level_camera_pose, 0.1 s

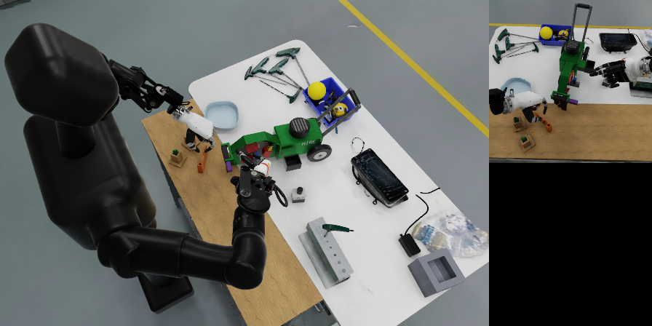R 5 1009 619, -41 14 90, 69 70 20, 65, tips -41 113 188, -39 193 200, -47 126 145, -65 132 133, -87 137 128. L -153 1178 731, -1 79 -61, 100 3 3, 17, tips 36 111 196, 39 165 208, 41 119 149, 61 124 139, 84 127 136. Camera 1270, 0 86 50, 100 0 0
R501752405459514590569570520065t500500500i500500500m500500500r500500500l500500500 L462795433499579439600503503017t500500500i500500500m500500500r500500500l500500500

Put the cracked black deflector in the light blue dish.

R501752405459514590569570520071t500501500 L461793429503572430599508513026
